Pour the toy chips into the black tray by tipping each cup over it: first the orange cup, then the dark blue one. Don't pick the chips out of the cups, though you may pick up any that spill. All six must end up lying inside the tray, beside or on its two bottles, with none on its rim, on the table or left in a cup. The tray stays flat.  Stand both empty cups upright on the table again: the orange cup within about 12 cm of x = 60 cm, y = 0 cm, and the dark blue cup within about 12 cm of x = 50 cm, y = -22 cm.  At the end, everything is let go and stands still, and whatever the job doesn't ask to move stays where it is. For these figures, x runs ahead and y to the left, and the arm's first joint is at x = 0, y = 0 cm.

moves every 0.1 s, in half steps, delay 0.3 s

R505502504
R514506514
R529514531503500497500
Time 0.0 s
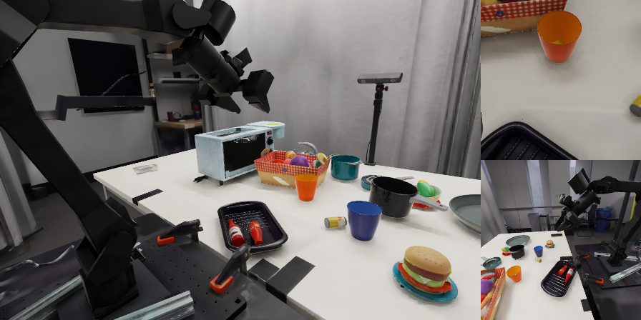C515 R507510396555566552571498429087

R543522545507500495500
R554534557507500495500
R562548563507500495500
R567556567505500494500
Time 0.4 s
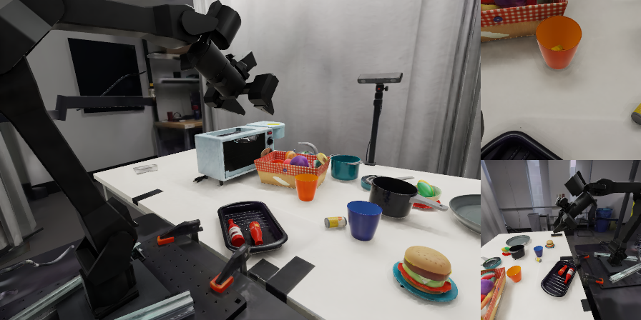C515 R511512400555564553571497429086

R569566571508500493500
R566572571508498493500
R562582566508498493500
R556588561509500492500
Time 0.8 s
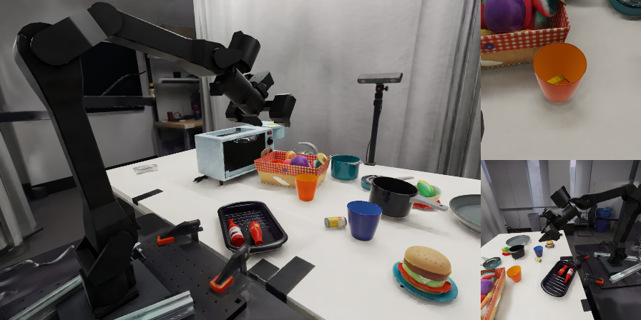C515 R523523412558560555571497429086

R548592555508500493500
R540590546508500493500
R534584538508500493500
R524580530507500495500
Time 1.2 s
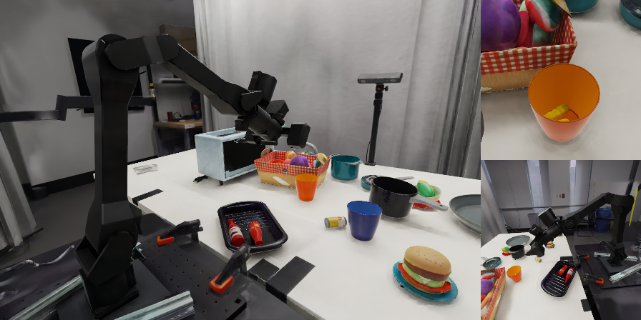C515 R534538424560555558571498429086

R518570522507500495500
R513556516505500497500
R510540510503500497500
R505522507
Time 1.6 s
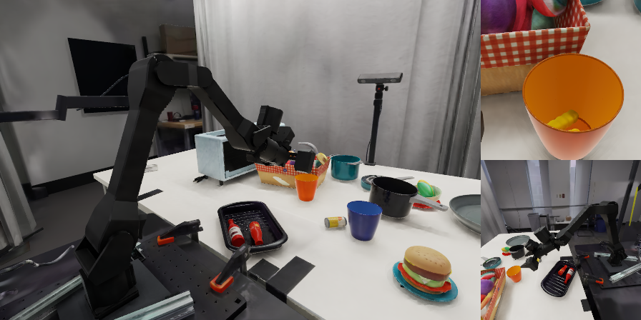C515 R541558432562549561571499430086

R503506503
hold
hold
hold
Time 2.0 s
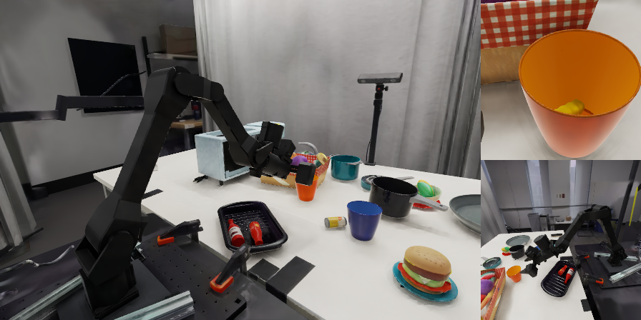C515 R542565434562547562571499430086

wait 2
R507506508
R528524525
R549550545
R555568552
R550570546
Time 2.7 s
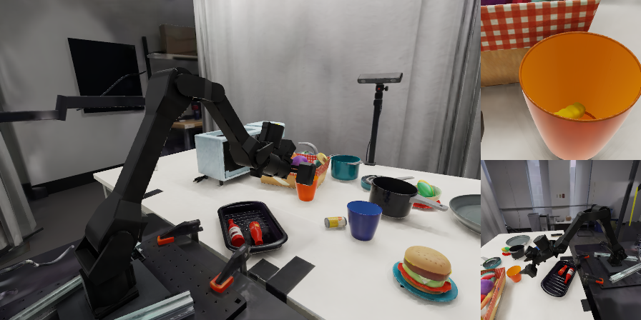C515 R543566435563547562571499430086

R533550529
R513522513
R503504503
hold
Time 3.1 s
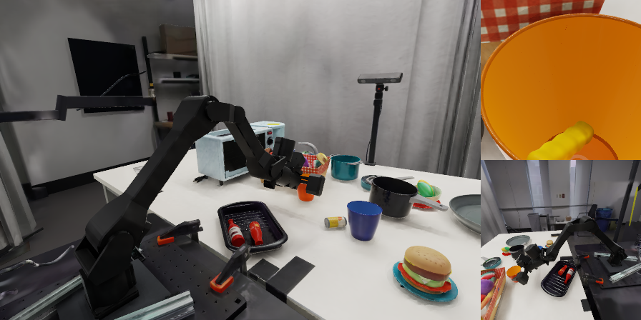C515 R552579444563547562571499429086

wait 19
R500500500503500500469
R500500500501500498469
R499500502500500500482
R500502500500500500494
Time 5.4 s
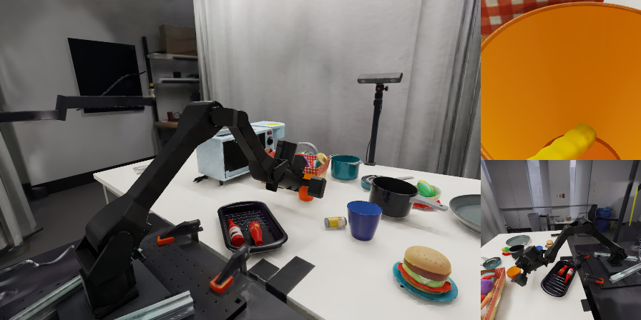C515 R553581445563547562571499429079

R501500498500500500494
R500502500500500500493
R500498497
R498490496
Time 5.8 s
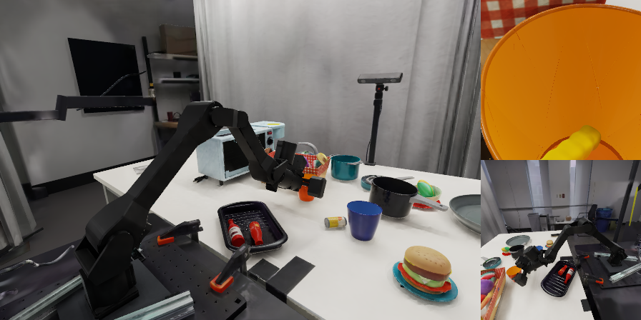C515 R554580445563547562571499429062

R491482492
R488476490
R486474489
R492480491
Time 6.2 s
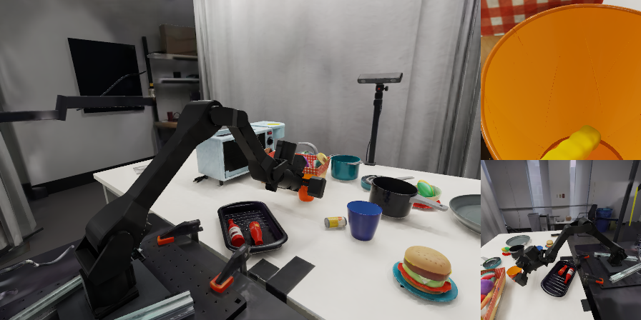C515 R553580444563547562571499429062

R497488497
R499494502
R500494503
R502496501
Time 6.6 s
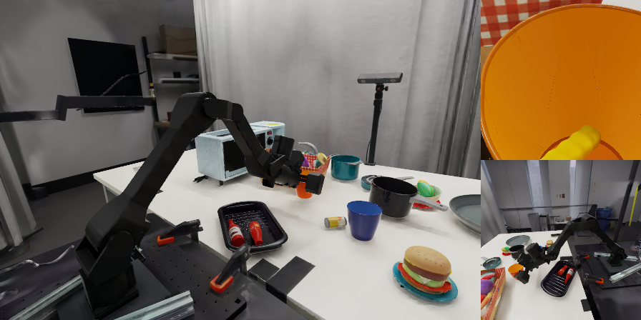C515 R551576442563547562571499429062

R502494501
R502494501
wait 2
R498504499
hold
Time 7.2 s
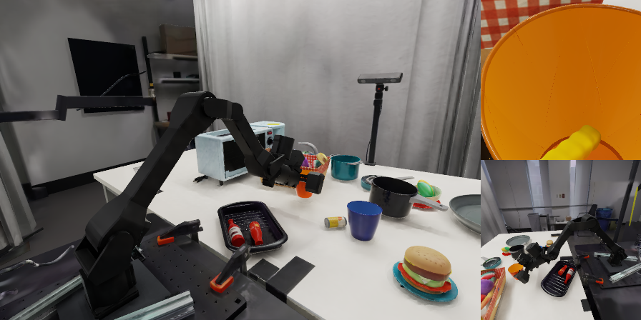C515 R551576442563547562571499429062

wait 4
R495498496498498499490
R482494491491494492490
R466490475483488483490
R449484464476482475504
R434482454470478470500
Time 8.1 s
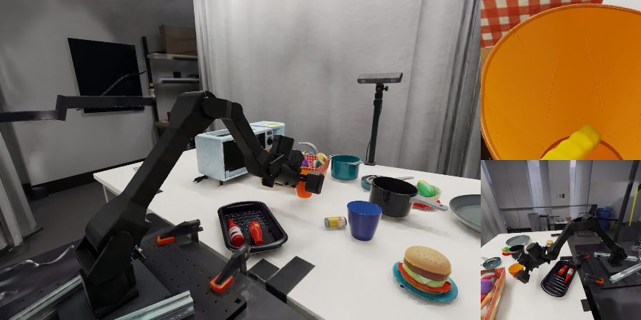C515 R550576442563547562571498430062

R426482445468476466500
R418484439465472464490
R418488433466472462490
R418490433468474464490
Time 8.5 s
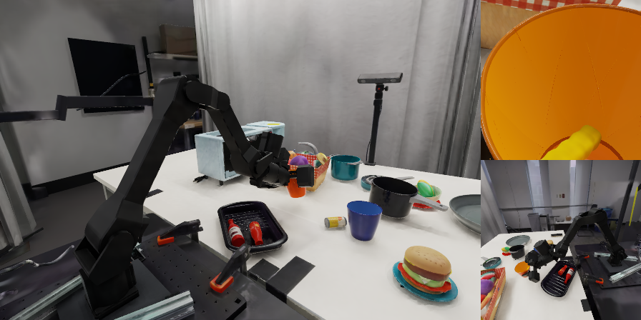C515 R539571434562547563578474443062

R424492438471476466504
R434496444474480471500
R450500454479484478500
R469502472487490487490
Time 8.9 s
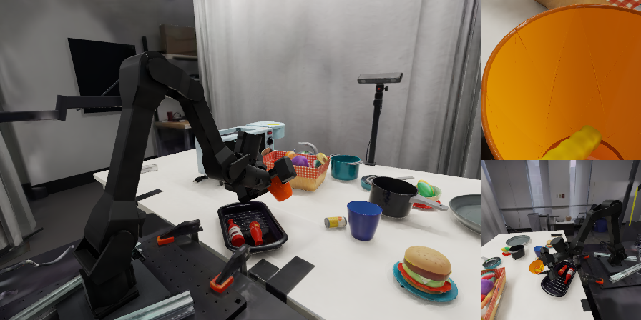C515 R523568421561546565577444469061

R488502490494496495490
hold
R500500500500500500504
hold
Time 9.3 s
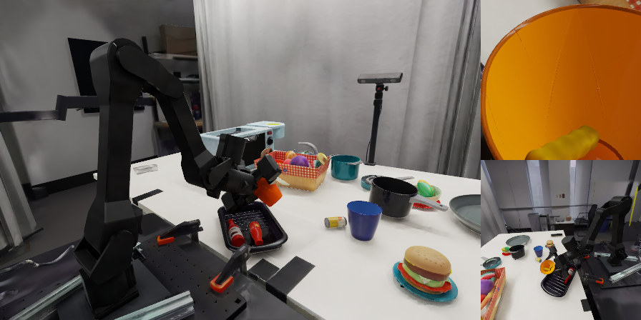C515 R515568414560546565571431484062

hold
R500500500500500500490
hold
R500500500482488478490
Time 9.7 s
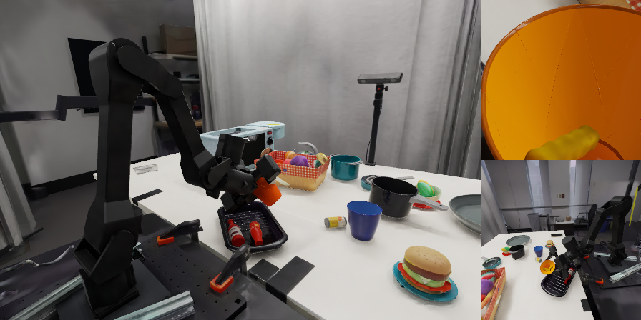C515 R514567414560546566571431484062

R500500500463474457504
R500500500444460439500
R498502499437456431500
R499500502435454427490
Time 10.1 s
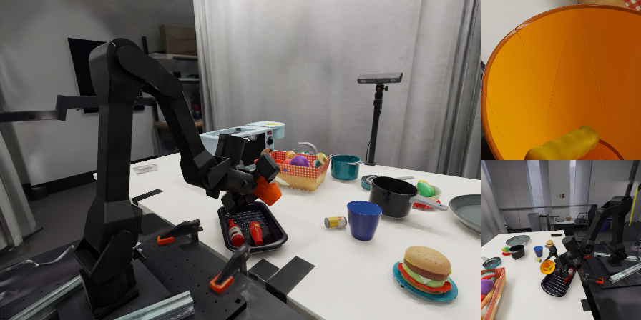C515 R514567414560546566565425493061

R499500502435454427490
R500500500444462439490
R500502500452468448504
R500502500462472459500
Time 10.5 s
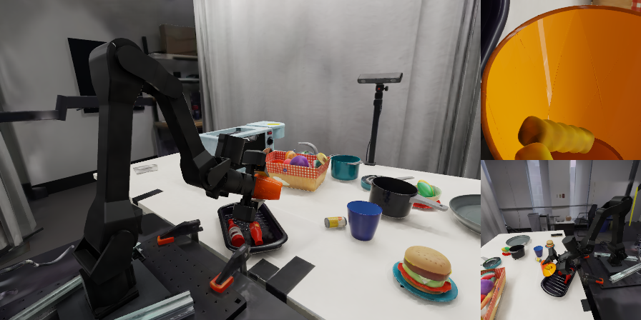C515 R514567414560545565518412544062

R500500500466476462500
R502500501469478465490
R500500500472480467490
R499500502476482473490
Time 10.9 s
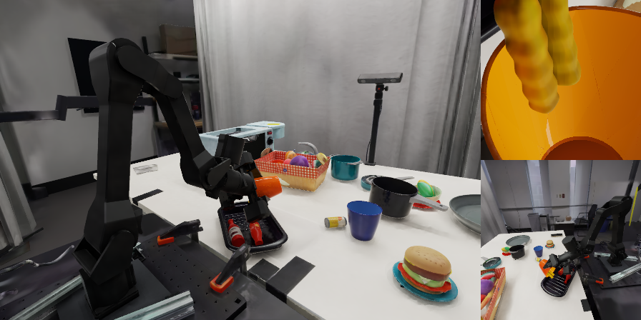C515 R514567414560546565477432569062

R500502500479486478504
R500500503487490484500
R499500502492494491500
R500500500507504508490
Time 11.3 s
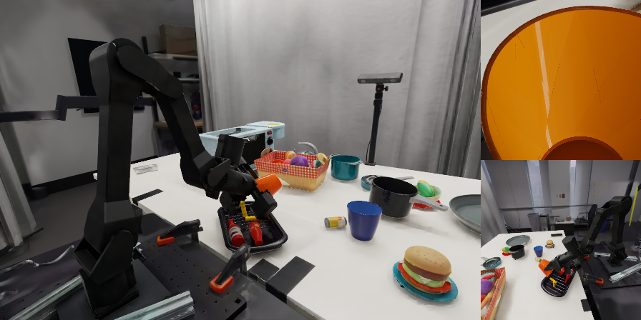C515 R514567414560545566454452575061

R500500500519512521490
R500500500535524539490
R499498502545532552504
R499502502555538562500
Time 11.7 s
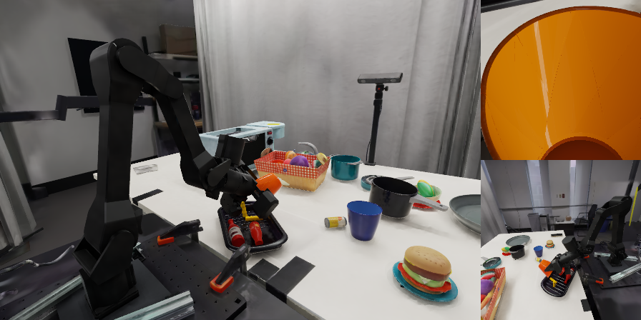C515 R514567414560546566453454575062

R502500501558542565500
R501500498560542566490
R499500502560540566490
R500500503560540566490
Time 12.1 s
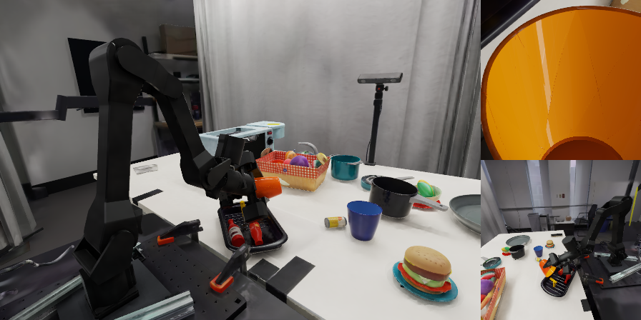C515 R514567414560546566494421561062

R499500502558540565504
R499498502555540562500
R500500500552538560500
R502500501532522534490
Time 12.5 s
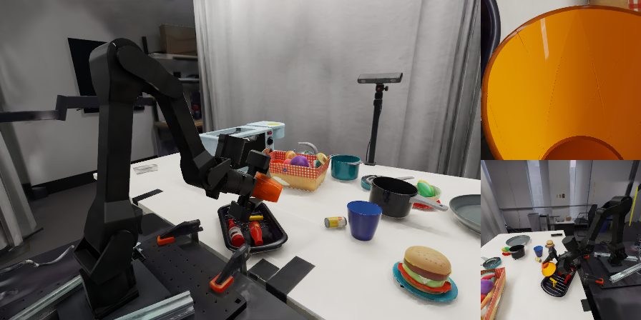C515 R514567414560546566546413519061

R502500501511506512490
hold
R497504500500500500504
hold
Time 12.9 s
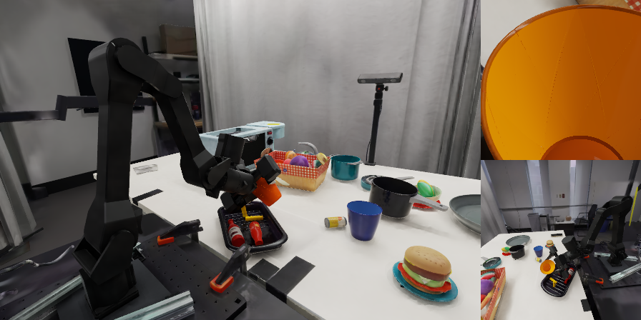C515 R514567414560546566571432483062

hold
R500502500499500502490
hold
hold
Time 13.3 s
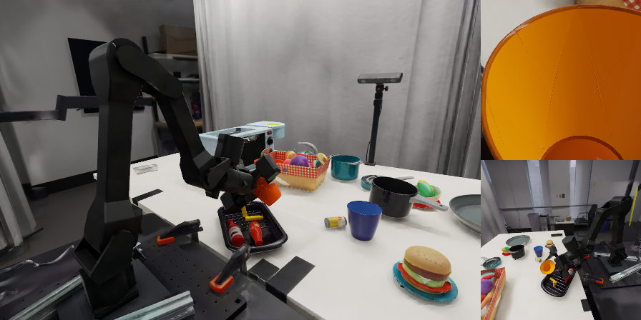C515 R514567414560545566570431484062

R500498500500500500504
hold
hold
R500500500500500500490
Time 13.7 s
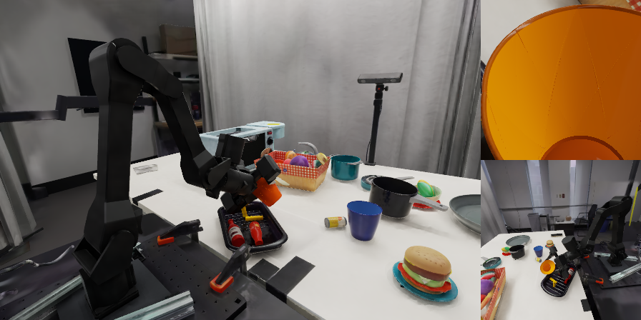C515 R514567414560546565571431484061

hold
R506498505502502501490
R520498516509506508504
R540500533516512515500
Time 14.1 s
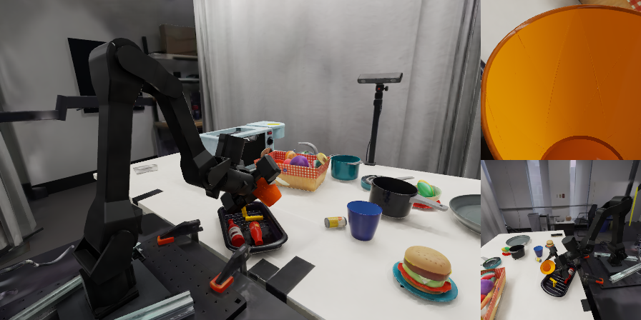C515 R514568414560546565571431484062

R560502543523520526500
R572504554528524533490
R583508557531526535490
R590512557535528536490
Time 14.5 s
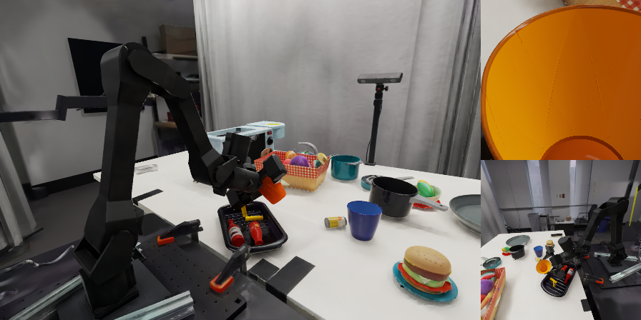C515 R520567418561546565574438474062

R590520555535530536504
R583522550535528536500
R575522540532526534500
R563520533527522527490
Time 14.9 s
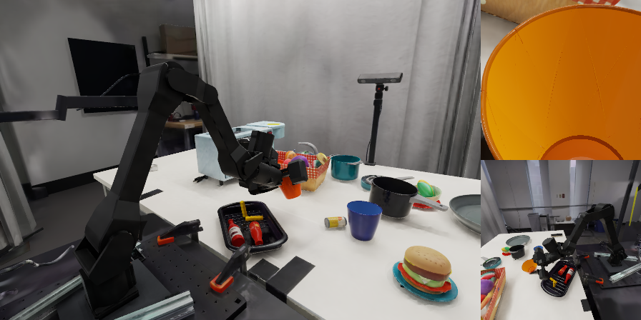C515 R537570430563546563578465448061

R545518524519516521490
R527512514513510513490
R512506504506504505504
R503506500
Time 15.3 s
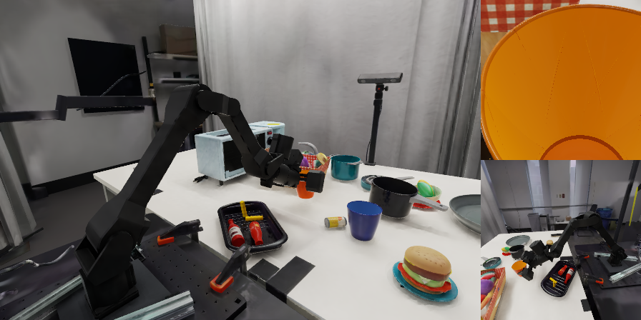C515 R551574437564546561571494430062

hold
R498504499499500502490
hold
hold
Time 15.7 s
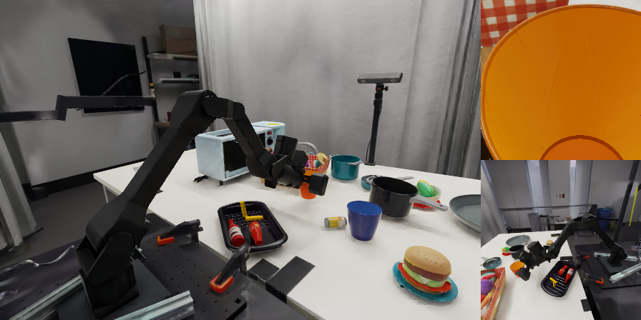C515 R553575439565546561569499427062

R501500498500500500504
hold
hold
R500502500500500500490
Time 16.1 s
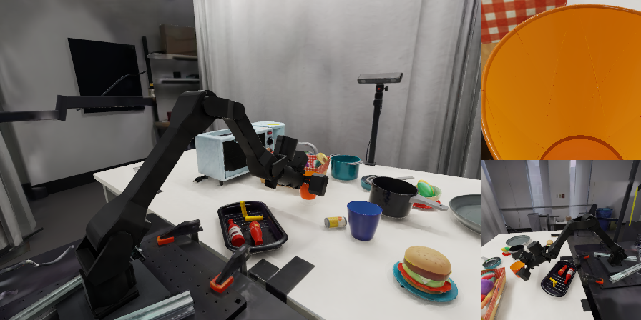C515 R553576439564547561569499427061

hold
hold
R500500500500500500504
hold
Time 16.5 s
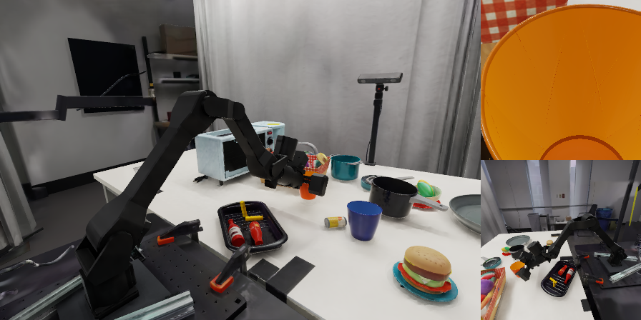C515 R553576439564547561569499427062

hold
R499502502500500500490
hold
hold
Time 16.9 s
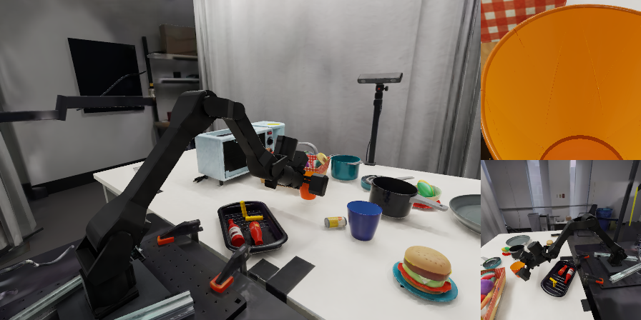C515 R553576438564547561569499427062

R500500500500500500504
hold
hold
R500498500500500500490
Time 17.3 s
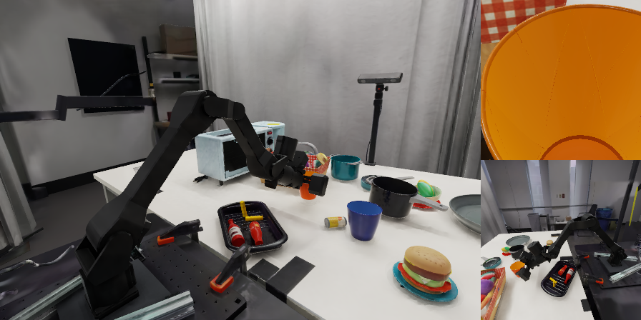C515 R553576438564547561569499427061

hold
hold
R500502500500500500504
hold
